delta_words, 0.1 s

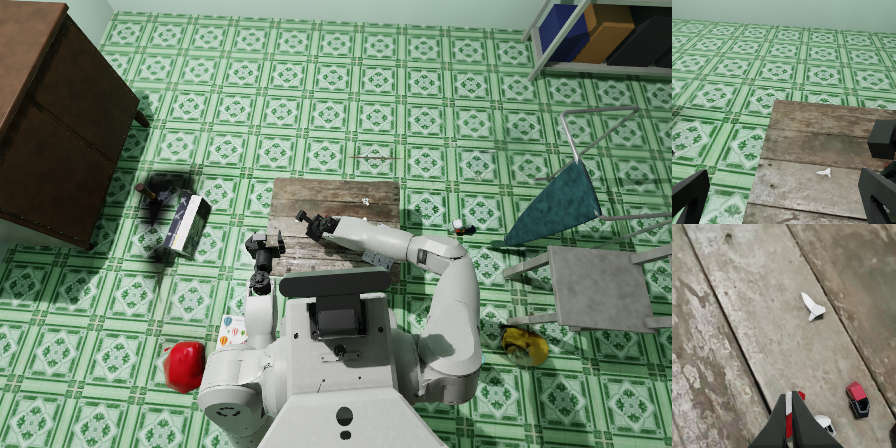R -133 1328 462, -47 84 27, 50 0 87, 4. L -270 1133 375, -4 35 94, 100 0 5, 89. Camera 1391, -1 94 34, 100 1 0

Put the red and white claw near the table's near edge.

R right 25 up 8 near 16 cw 4 close 4 L right 0 close 1
